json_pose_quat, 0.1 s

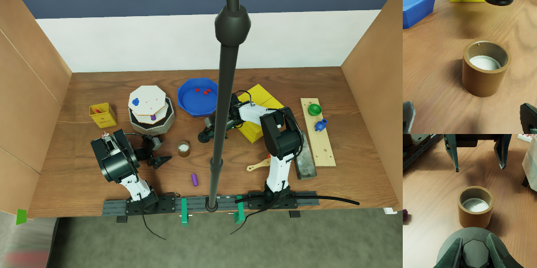R 273 19 111, -28 85 -45, 95 30 -1, 19. L 233 199 66, 37 -83 -42, -90 -43 3, 86. Camera -189 46 992, 47 -1 -88, -4 -100 0
{"right": {"position": [0.273, 0.019, 0.111], "rotation": [0.425, -0.504, -0.687, -0.305], "gripper": 0.019}, "left": {"position": [0.233, 0.199, 0.066], "rotation": [0.300, 0.717, -0.443, 0.446], "gripper": 0.086}}

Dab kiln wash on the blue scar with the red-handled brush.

{"right": {"rotation": [0.425, -0.504, -0.687, -0.306], "gripper": 0.000}, "left": {"position": [0.248, 0.237, 0.093], "rotation": [0.242, 0.730, -0.415, 0.486], "gripper": 0.083}}
